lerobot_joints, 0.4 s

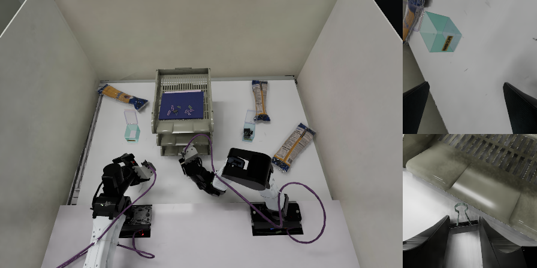R joints 69 120 39 57 37 14, 246 68 18, 82 47 -31, 50 -87 0, 33. L joints -6 0 5 -32 8 62, 208 294 89, 86 -22 -46, -51 -42 -75, 85. Camera -169 -6 968, 50 0 -86, -2 -100 -1
{"right_j1.pos": 68.8, "right_j2.pos": 119.8, "right_j3.pos": 39.4, "right_j4.pos": 56.6, "right_j5.pos": 36.8, "right_j6.pos": 14.4, "right_grip.pos": 39, "left_j1.pos": -5.5, "left_j2.pos": 0.4, "left_j3.pos": 5.3, "left_j4.pos": -31.6, "left_j5.pos": 8.2, "left_j6.pos": 62.5, "left_grip.pos": 100}

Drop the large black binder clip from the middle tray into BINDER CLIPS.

{"right_j1.pos": 68.8, "right_j2.pos": 120.3, "right_j3.pos": 40.2, "right_j4.pos": 54.7, "right_j5.pos": 37.2, "right_j6.pos": 14.7, "right_grip.pos": 0, "left_j1.pos": -5.5, "left_j2.pos": 0.4, "left_j3.pos": 5.3, "left_j4.pos": -31.6, "left_j5.pos": 8.2, "left_j6.pos": 62.5, "left_grip.pos": 100}
